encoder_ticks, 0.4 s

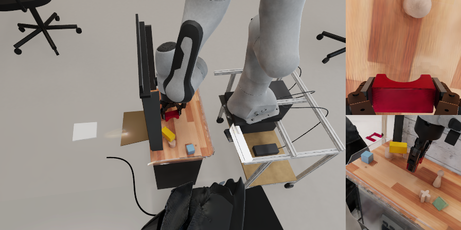R joints -6 10 9 -164 40 171 0, 324 1 49, -3 13 -99, -99 -16 1, 58. Camera 396 537 819, -8 -57 -82, -99 14 1
1984,2162,2156,184,2499,3990,2053,58

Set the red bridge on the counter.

1967,2204,2163,202,2492,4004,1963,18
